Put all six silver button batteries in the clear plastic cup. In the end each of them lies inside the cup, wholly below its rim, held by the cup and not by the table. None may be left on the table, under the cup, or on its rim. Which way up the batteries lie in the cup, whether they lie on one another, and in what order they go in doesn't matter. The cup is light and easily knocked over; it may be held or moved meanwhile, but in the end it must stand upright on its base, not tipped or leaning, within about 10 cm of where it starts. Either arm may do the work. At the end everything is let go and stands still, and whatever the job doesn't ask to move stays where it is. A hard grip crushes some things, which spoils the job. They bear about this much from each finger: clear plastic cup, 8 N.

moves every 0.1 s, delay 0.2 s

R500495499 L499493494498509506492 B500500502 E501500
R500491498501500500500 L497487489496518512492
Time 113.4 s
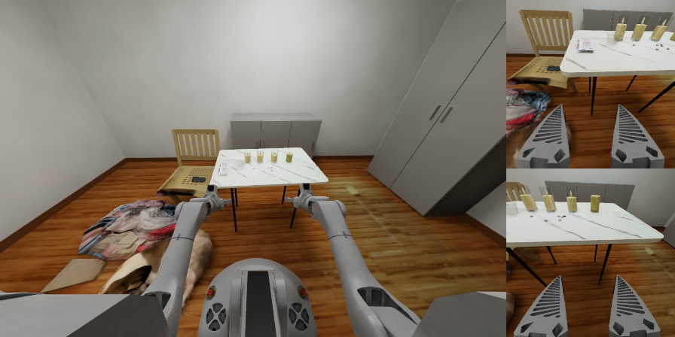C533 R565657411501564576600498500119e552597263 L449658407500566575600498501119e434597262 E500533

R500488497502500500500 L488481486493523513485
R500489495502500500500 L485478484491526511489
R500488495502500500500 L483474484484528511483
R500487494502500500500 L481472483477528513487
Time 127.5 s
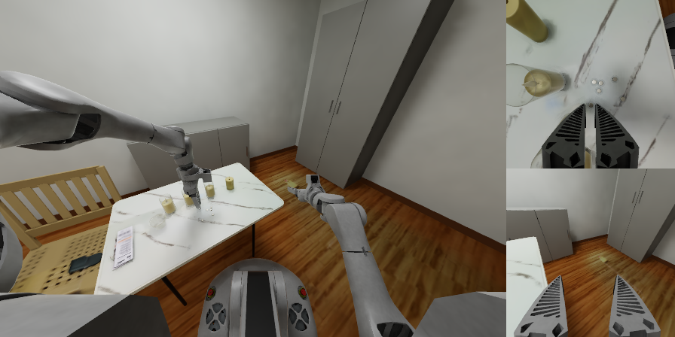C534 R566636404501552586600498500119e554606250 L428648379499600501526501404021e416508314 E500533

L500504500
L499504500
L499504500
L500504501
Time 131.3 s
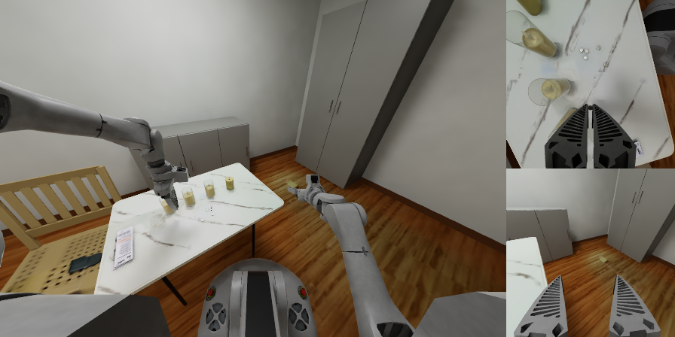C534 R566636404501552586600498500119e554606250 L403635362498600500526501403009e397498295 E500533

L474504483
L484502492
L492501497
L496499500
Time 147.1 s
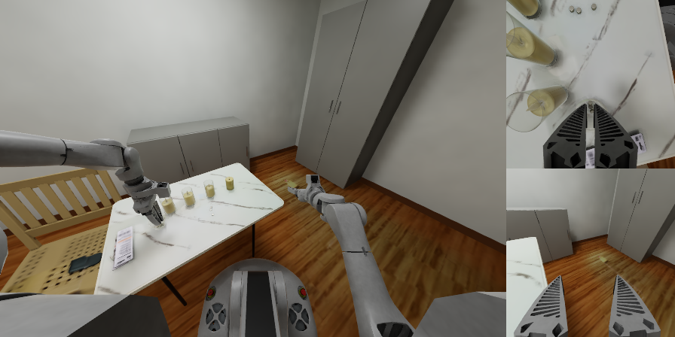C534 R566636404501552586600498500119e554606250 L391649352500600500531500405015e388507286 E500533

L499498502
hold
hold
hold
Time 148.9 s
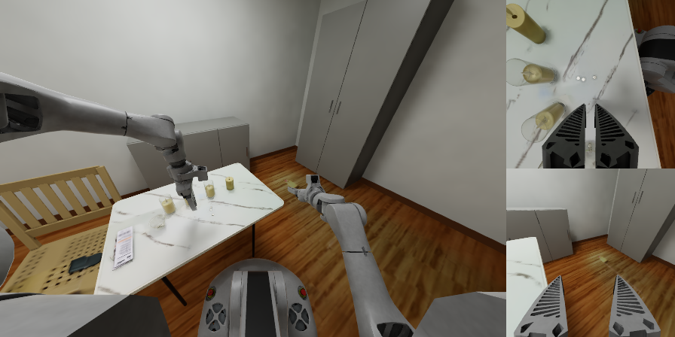C534 R566636404501552586600498500119e554606250 L436639368500600503535503406020e406502305 E500533

L524529498497500501500
L512521496
L505510498
L502504498
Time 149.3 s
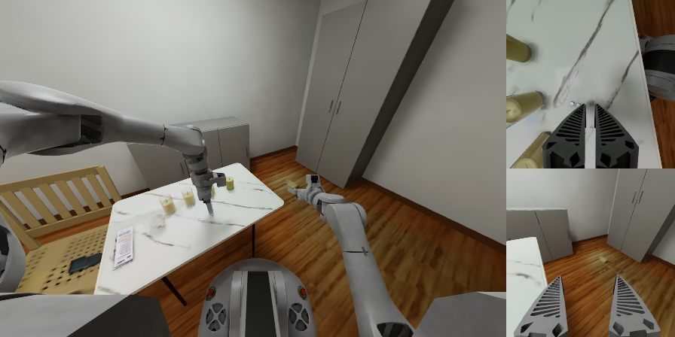C534 R566636404501552586600498500119e554606250 L447649370499600501535501406020e415509314 E500533

L501501499
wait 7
L500504499
L500507498
L500507498
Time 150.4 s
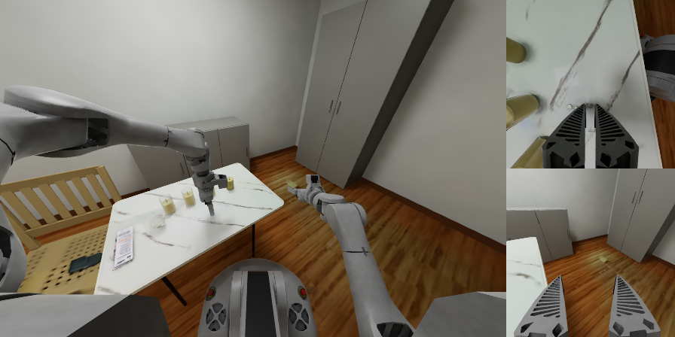C534 R566636404501552586600498500119e554606250 L448650369499600501535501406020e416511315 E500533

L500505499
L501503500
L501502501
L501501501500500500479
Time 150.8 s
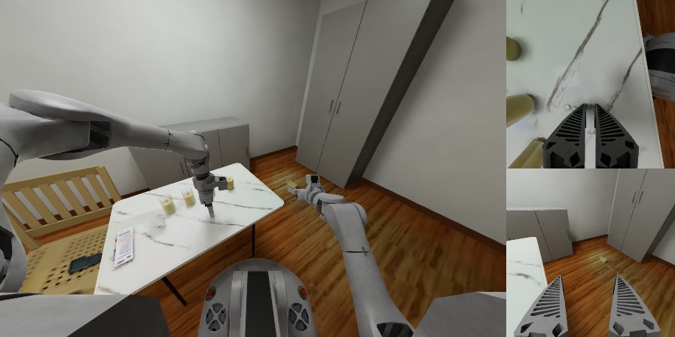C534 R566636404501552586600498500119e554606250 L447652368499600500535501406020e416512315 E500533

L501500501500500500479
L501500500500500500492
L501500500500500500492
L500500500500500500492
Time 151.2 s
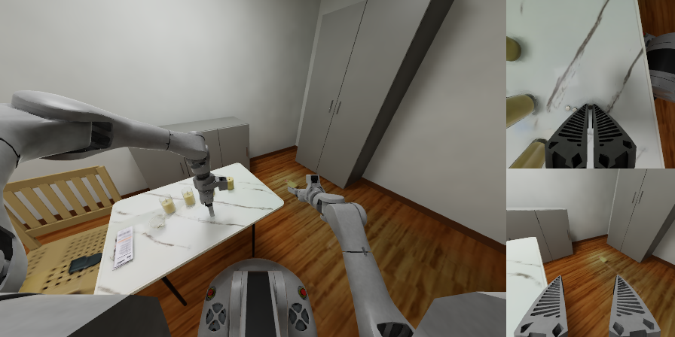C534 R566636404501552586600498500119e554606250 L448652369499600500535501406009e415511314 E500533

L497487499
L495474499500499500492
L481463497501495500492
L469460493501492500492
L454469489500489500492
L446478487500487500492
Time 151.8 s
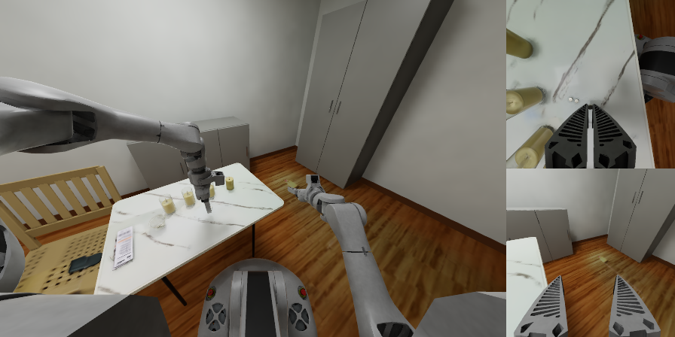C534 R566636404501552586600498500119e554606250 L441640366499600500540501408009e409506309 E500533

L437488486501485500492
L432494485501484500492
L433497483501484500492
L436498484501485500492
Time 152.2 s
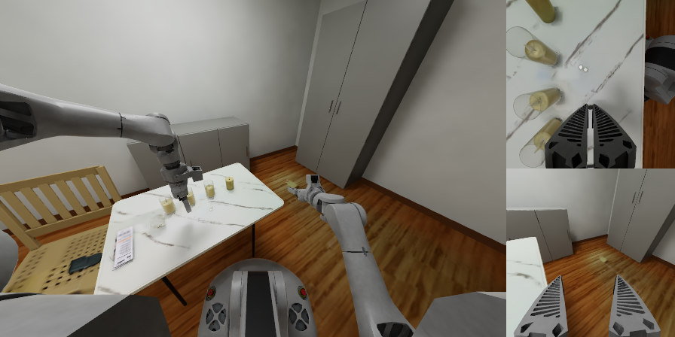C534 R566636404501552586600498500119e554606250 L417636359499600500557500418009e397503297 E500533

L444501486501487500492
L452504490501488500492
L467504493501492500492
L478503495500495500492
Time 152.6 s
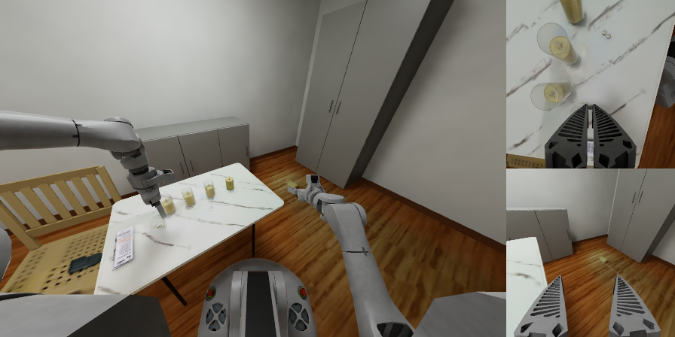C534 R566636404501552586600498500119e554606250 L394637353499600500572501430009e388505287 E500533

L490501499
L496500501
hold
hold
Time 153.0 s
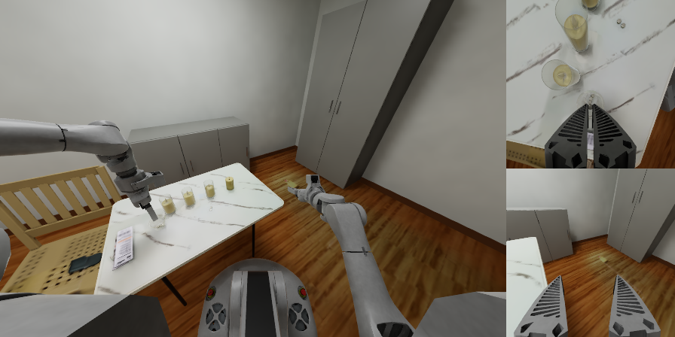C534 R566636404501552586600498500119e554606250 L389638351499600500575501434009e387506284 E500533

hold
L499508500
L499516500
L500522499
L500524498
L500517498500500500514
